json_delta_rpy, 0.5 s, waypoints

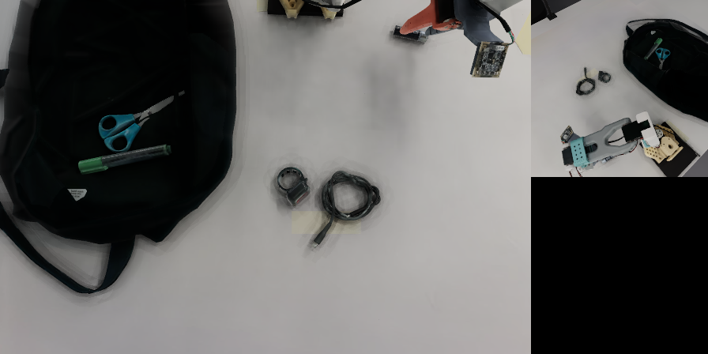R 61 149 43, -13 -34 -93, -18 93 -31, 34. Camera 380 -23 534, -20 -5 -98, -6 100 -4

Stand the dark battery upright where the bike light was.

{"arm": {"position": {"x": -12.0, "y": 4.3, "z": 1.0}, "rotation": {"roll": 0.0, "pitch": 3.3, "yaw": 12.0}, "grip": 0.20}}
